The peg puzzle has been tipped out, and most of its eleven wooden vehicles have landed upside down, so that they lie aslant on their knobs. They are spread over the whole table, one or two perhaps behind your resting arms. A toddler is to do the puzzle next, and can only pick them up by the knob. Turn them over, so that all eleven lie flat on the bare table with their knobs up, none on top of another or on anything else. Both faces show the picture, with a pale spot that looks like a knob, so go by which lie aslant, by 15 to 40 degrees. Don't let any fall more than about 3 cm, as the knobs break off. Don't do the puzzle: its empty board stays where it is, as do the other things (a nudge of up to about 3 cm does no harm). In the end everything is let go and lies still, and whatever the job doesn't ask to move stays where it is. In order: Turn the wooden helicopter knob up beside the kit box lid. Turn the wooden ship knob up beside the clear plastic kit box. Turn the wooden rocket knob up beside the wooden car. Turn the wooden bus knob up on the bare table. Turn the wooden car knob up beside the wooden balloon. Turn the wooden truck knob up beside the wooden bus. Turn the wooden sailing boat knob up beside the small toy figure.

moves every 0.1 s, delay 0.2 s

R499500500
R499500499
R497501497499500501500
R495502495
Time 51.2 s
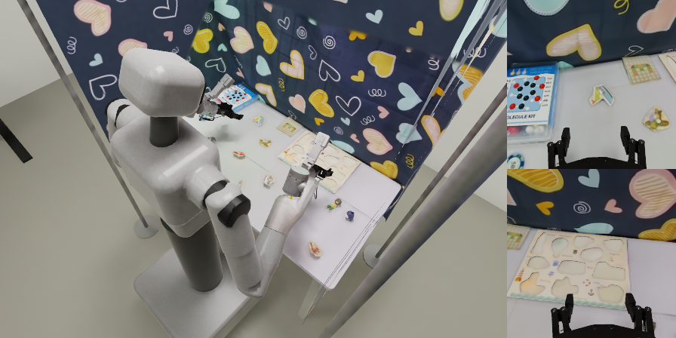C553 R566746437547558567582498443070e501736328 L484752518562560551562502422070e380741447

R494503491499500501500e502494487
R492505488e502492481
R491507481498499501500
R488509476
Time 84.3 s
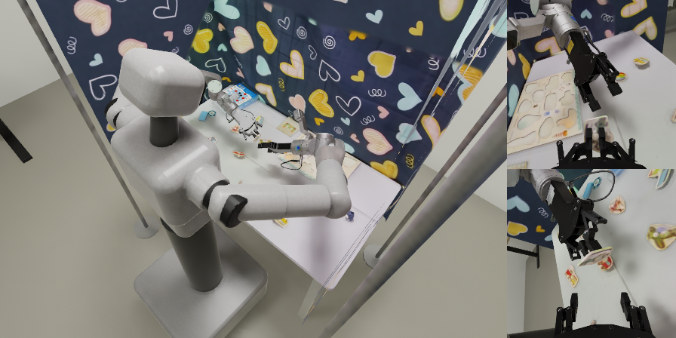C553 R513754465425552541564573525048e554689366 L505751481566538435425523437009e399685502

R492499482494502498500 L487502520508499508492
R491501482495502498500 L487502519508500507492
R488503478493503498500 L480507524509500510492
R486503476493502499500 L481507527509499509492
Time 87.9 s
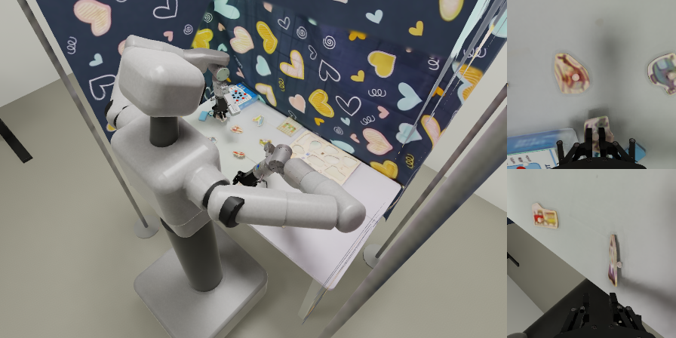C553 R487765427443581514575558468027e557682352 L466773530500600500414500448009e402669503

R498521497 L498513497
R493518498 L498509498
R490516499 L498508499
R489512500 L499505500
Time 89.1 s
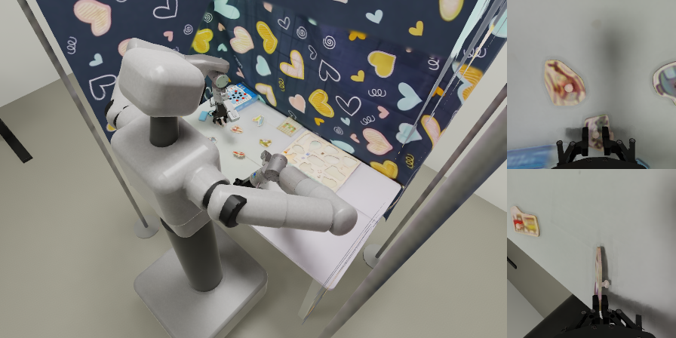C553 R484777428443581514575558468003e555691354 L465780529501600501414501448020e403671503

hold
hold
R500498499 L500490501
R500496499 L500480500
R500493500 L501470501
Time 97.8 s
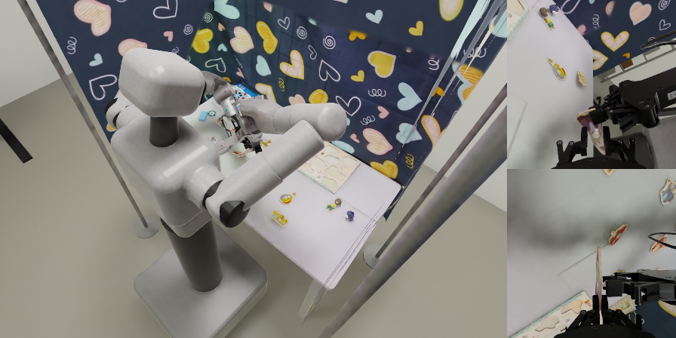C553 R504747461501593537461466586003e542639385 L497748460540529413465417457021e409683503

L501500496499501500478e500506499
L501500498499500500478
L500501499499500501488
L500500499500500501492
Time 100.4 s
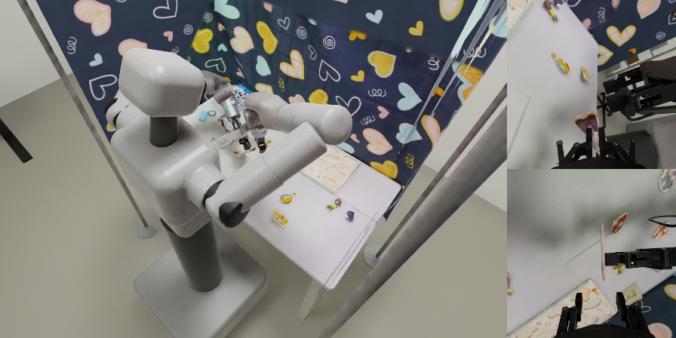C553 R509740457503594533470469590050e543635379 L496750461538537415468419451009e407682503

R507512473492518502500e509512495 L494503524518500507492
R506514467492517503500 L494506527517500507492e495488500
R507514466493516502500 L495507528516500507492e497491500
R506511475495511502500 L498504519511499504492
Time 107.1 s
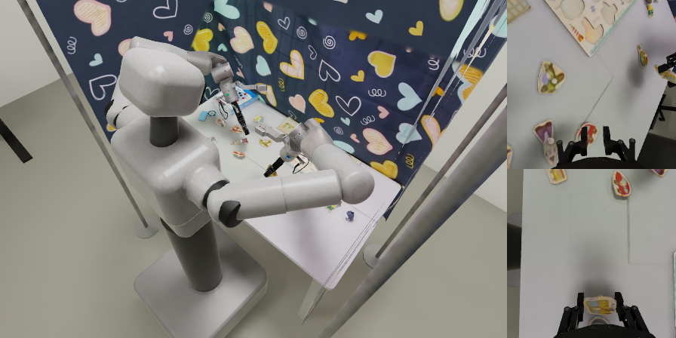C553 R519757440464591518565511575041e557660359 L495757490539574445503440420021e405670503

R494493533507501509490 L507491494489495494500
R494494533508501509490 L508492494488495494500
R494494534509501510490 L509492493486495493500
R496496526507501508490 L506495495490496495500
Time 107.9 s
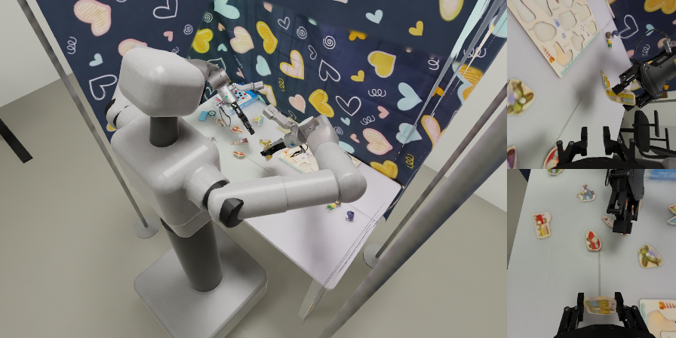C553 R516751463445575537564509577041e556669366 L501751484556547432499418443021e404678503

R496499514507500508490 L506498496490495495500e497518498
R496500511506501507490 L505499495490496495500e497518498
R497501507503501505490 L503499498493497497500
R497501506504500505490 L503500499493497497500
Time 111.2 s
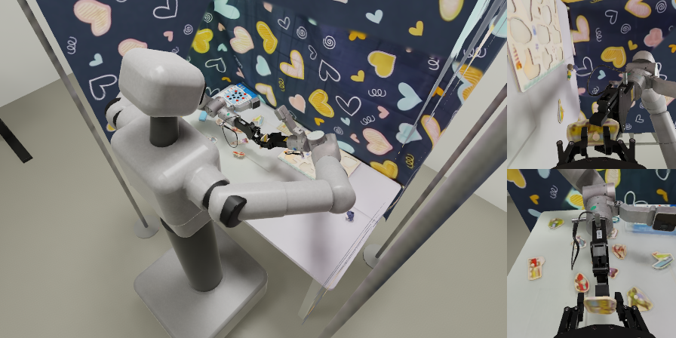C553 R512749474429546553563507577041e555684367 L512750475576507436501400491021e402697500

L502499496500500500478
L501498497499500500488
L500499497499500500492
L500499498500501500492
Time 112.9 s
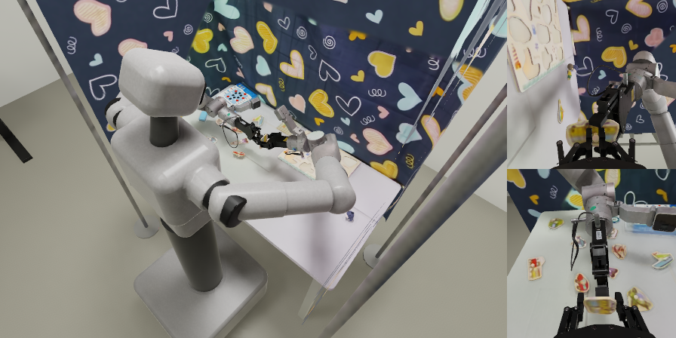C553 R512749474429546553563507577047e555684367 L512749473576507435502400491009e402697500

L500502504
L500502504
L500501503
R504500496 L497501505
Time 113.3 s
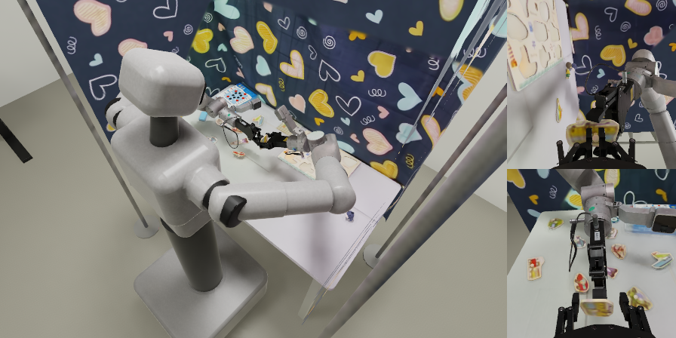C553 R512749474429546553563507577055e555684367 L512749473575507435501400492009e402697500

R508500492 L494500507
R510501491501501500500 L493501507504502501492
R509501492501501501500 L494501506508504502492
R508501492501501502500 L495500505513506503492
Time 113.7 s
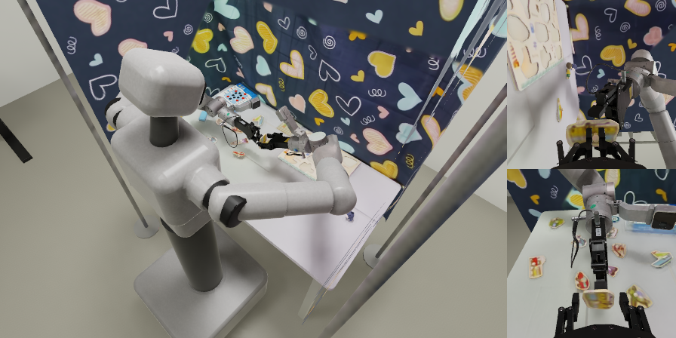C553 R513749473429546553563507577055e555684366 L511749474576506435501400491009e402697500

R510501492502502502500 L494501503516508505492
R513500492502503502500 L494499499517509505492
R515500491502503503500 L495499497517510504492
R516498490502502503500 L494501493517510504492
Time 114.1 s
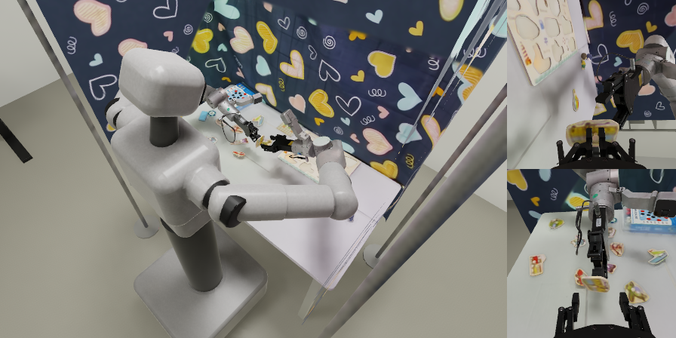C553 R517748470429543555564506577055e555684363 L509751475569522431505403475009e402692501

R519499490502502503500 L495503491517510504492e499489502
R521497491502502502467 L495504486517510504492e499491501
R522497491501503502467 L497504484517509504492
R523495491502503502477 L497505480517510504492
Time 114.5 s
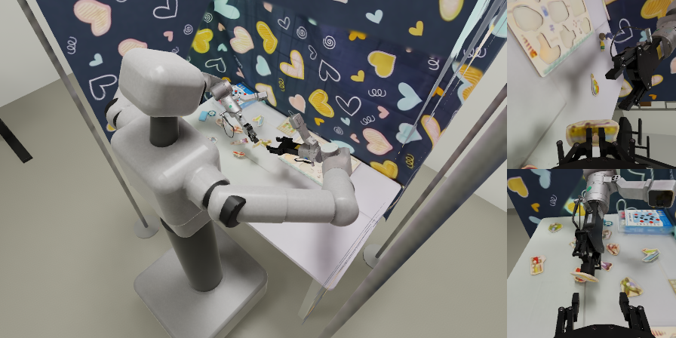C553 R523747466429538559566506575050e556685358 L506753472555546430506415448009e402686502

R524494491502503503494 L497506478517510504492
R525494492502502503500 L497508474516510505492
R525494492502502502500e499506493 L497509472516511505492
R524494493502503502500e499506493 L498510472516511505492
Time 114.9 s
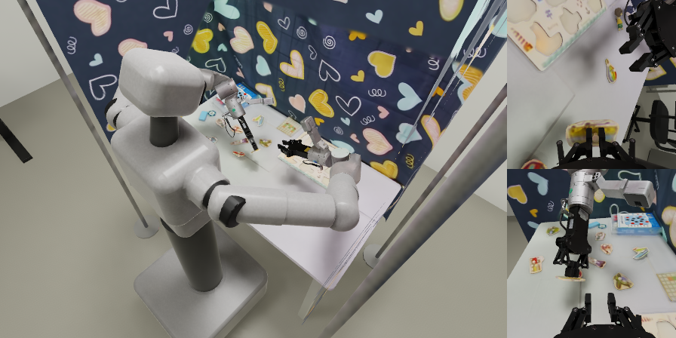C553 R531744463429534562567507574022e556686355 L504757466543566439503431428009e404682503

R523495493502503503500 L498510472517511505492
R521495494502503502500 L498511474517511505492
R520495496502503502500 L498511475516511504492
R517494496502502502500 L498512478516511504492
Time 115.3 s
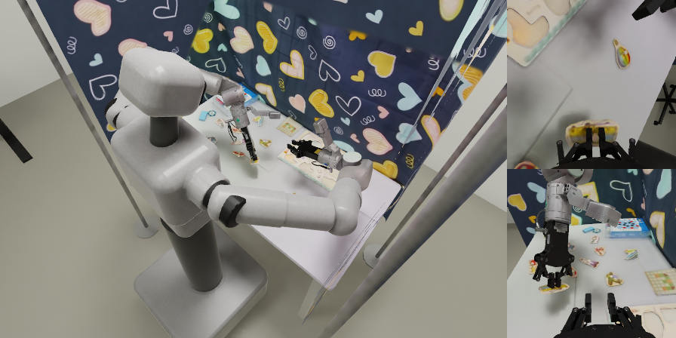C553 R540741461430529565569507572022e556687353 L504762456530582452497450413009e412679502

R517496497502502502500 L498512480517511505492
R513496498502502503500 L499511484517511505492
R510498499502502503500 L499510486517511505492
R506498500502502502500 L499510490517510505492e541481483
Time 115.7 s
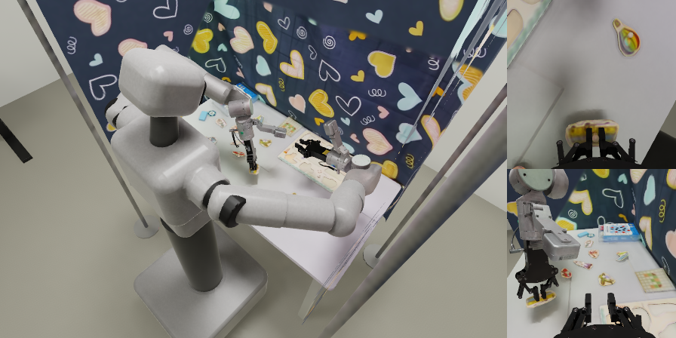C553 R547738459431525568571507570022e555688353 L503767449519593470487472405009e425676500

R505499501502502502500 L499509492517511505492e542480479
R503499501502502503500 L500508498515509504492
R502500500502502503500 L500507499512507504492
R499501501 L500513501507504502492
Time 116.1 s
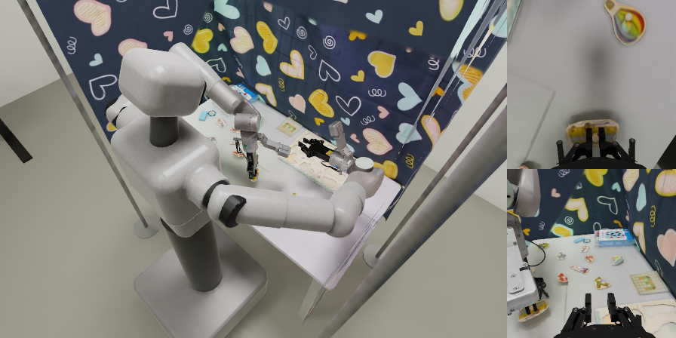C553 R549737460432521570573507568022e555689353 L503771446510599488476491403009e438670494

R499502501501501501500 L501518500
L499518500e506506496
L498515498e506502496
L500509501
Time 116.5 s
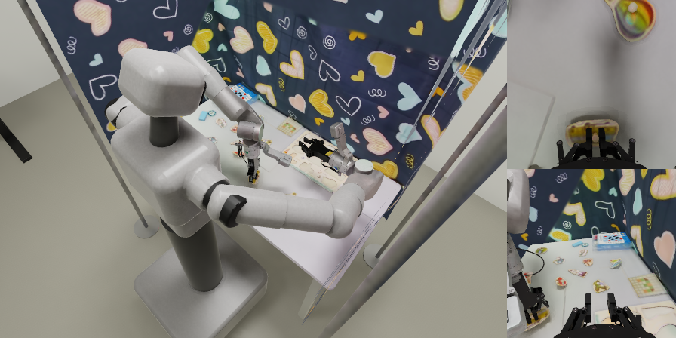C553 R550737460433517572574507567022e555690353 L503776446507600498470500405009e445671490

L500506501
L500504500
L499503499
L500501500500500500514
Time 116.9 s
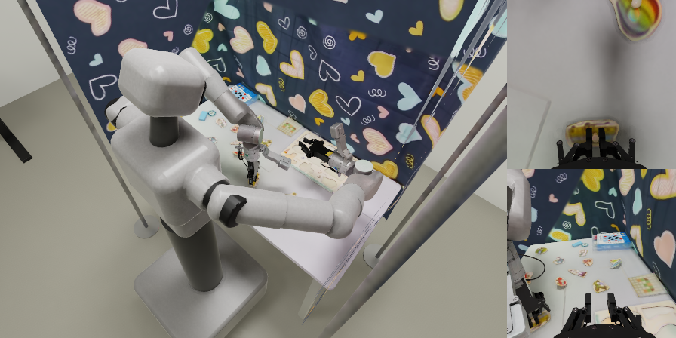C553 R550737460433517572574508567022e555690353 L503779446507600498470500405009e447671489

L500501500500500500514
L500501500500500500512
hold
hold
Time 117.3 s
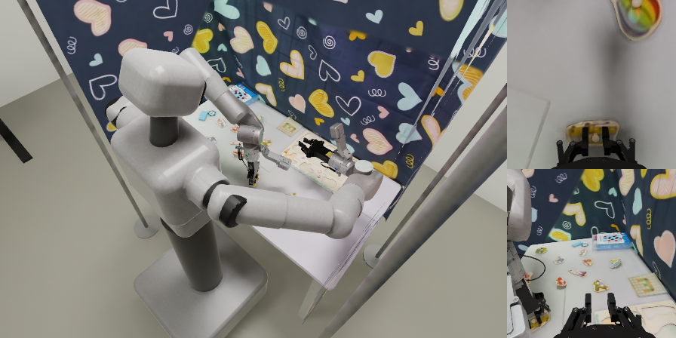C553 R550737460433517572574508567022e555690353 L503780446507600498470500405020e447672489

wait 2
L499495500500505501500
L499489501500510501500
L500483504501515500500
L499480505501518500500e498476499
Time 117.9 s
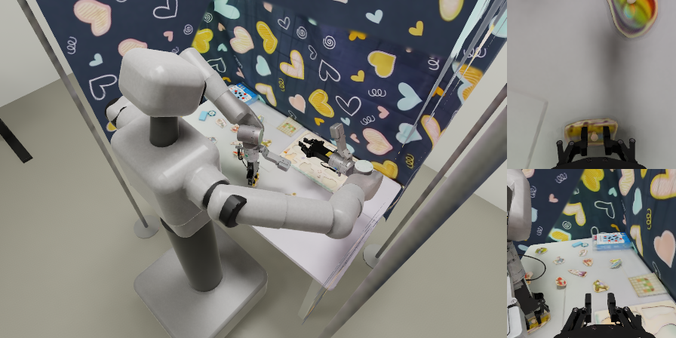C553 R550737460433517572574508567022e555690353 L502779445506600498465500406021e447671489

Re501495502 L496480509501519500500e497469498
Re501495502 L495480514502520500500
L493482517502520500500
L492483520501519500500
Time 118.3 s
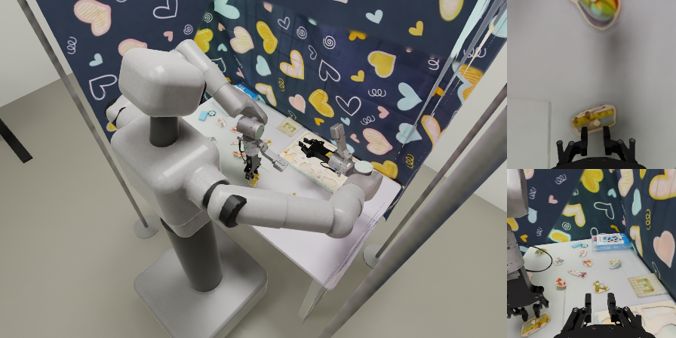C553 R550737460433517572574508567022e555690353 L501772447505600497442500419021e446663488

L490484524501519500500e488469498
L489485527502519500500e486472499
L487487530502519501500
L487490529502519501500
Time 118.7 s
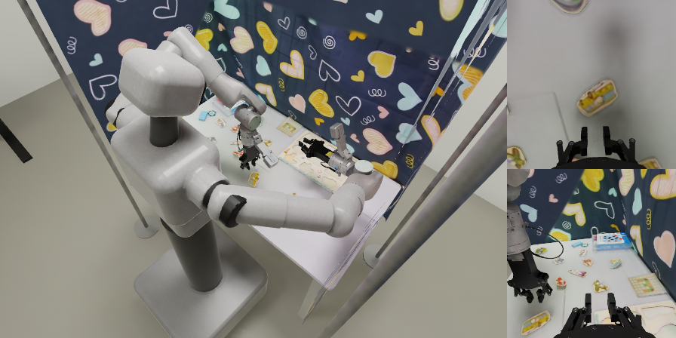C553 R550737460433517572574508567022e555690354 L498766455504600496421501439021e442652488

L487492531502519500500
L486494529501519500500e476499512
L486497528501518500500e475506516
L488500522500517500500
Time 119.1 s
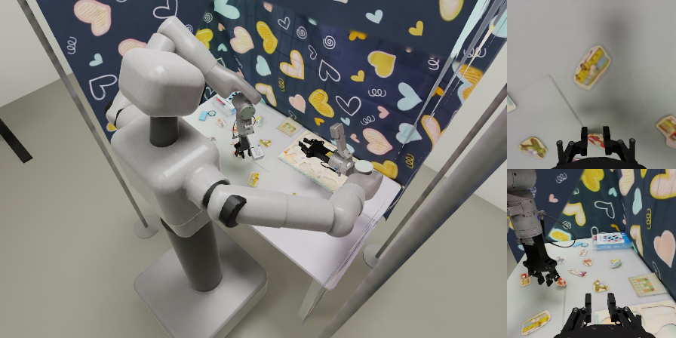C553 R550737460433517572574508567022e555689354 L493763466502600498406502465021e437645488

L492500512500511501500
L494500513500511501540e486510510
L495501515501514500540e483515513
L496503510499509499537
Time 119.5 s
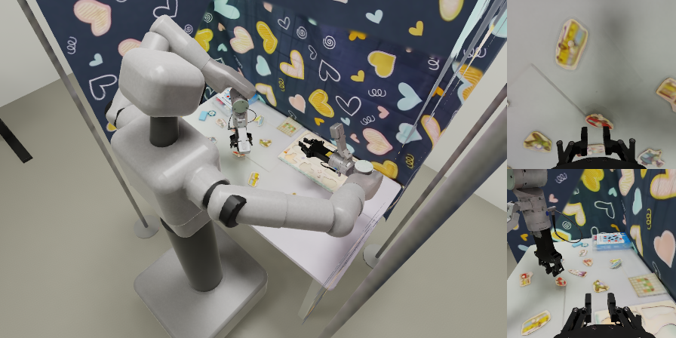C553 R550737460433517572574508567022e555689354 L489763474501600499401501488027e430646492

L496503506499510499518
L496503508500513500507
L496503509501512500500e489514508
L499500506501506500500e488517510
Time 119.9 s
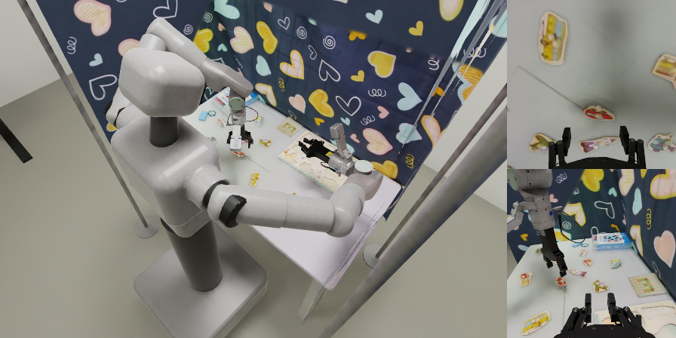C553 R550737460433517572574508567022e555689354 L487764478501600498400501506068e426650495

L500502501498507500500
L500504503499513500500
L499504504501511500500
Re501495502 L498504502501510500500e494512505
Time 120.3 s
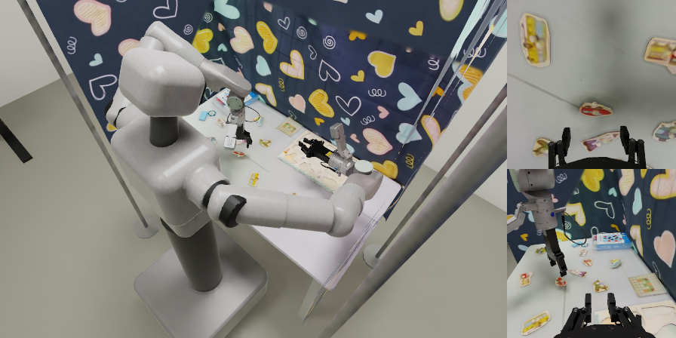C553 R550737460433517572574508567022e555689354 L486765480500600499402500521069e423654498

Re501495502 L500504500500511500500e494514506
L500504498498506500500
hold
hold
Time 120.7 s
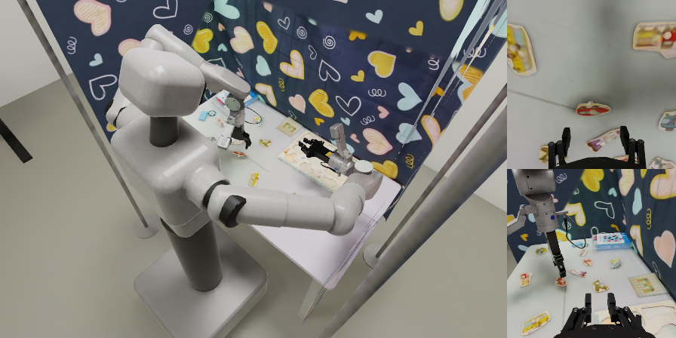C553 R550737460433517572574507567022e555688354 L486767481499600500406499535069e422657499

hold
hold
hold
hold
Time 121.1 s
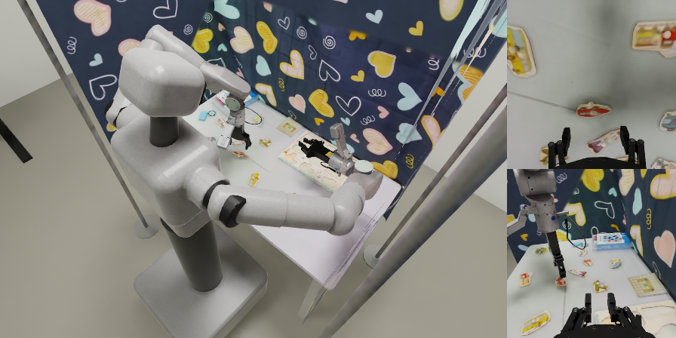C553 R550737460433517572574508567022e555688354 L486767481499600500407499536069e422658499

hold
L499513499
L499526498
L497529497
L498524497500499500500e502522503
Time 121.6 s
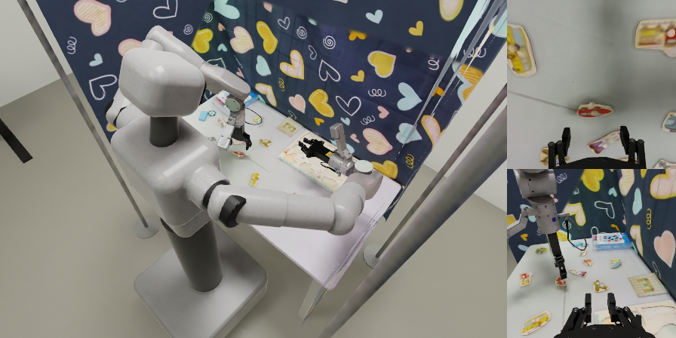C553 R550737460433517572574508567022e555688354 L486770482500600500407500536069e423659499

L499517499e498520503
L498514497
L499510499
L500507500
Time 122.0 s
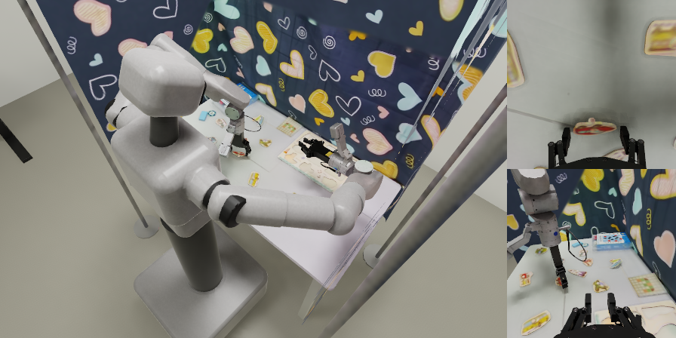C553 R550737460433517572574508567022e555688354 L485778481500600500406500535069e424666500

L501504500
L500503499
L500502499500500500460e499507501
L500501499500500501460e498506501
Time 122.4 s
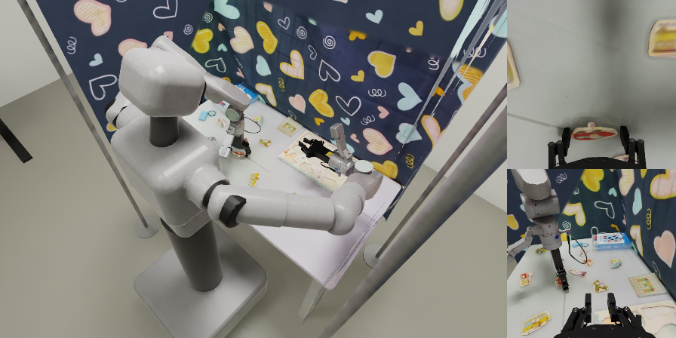C553 R550737460433517572574508567022e555688354 L486780481500600500406501535069e424668500

L500500499500499500460
L500500500500499500460
L500500499500500500460
R499500500499500502500 L500494499496497499490
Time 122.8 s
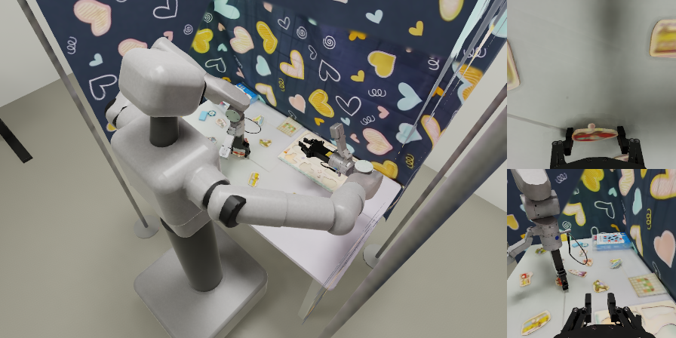C553 R550737460433517572574508567022e555688354 L486781481500600500406500535060e423669500

R499500500497500504500 L501487499493495497490
R498502499495500506500 L505481500489491495490
R499503498494501508500 L508478498486489494490
R497505497494501508500 L512477499486488494490
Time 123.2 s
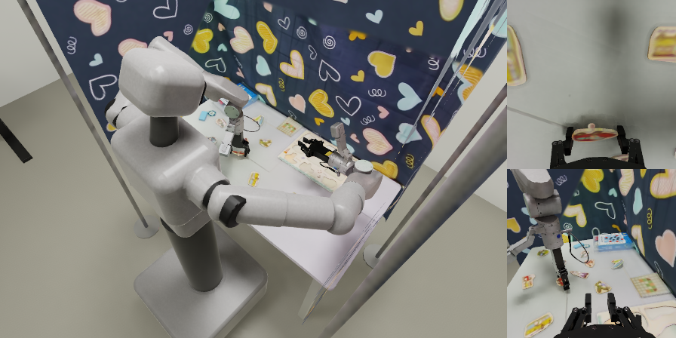C553 R549737460432516572574510567022e555688355 L485779480501600495405503531060e421669501

R495507495494501508500 L515477498486488493490
R492508494494500508500 L519478496486488493490
R490509493494500508500 L520479495485488494490
R490510493494500509500 L524481492485488494490
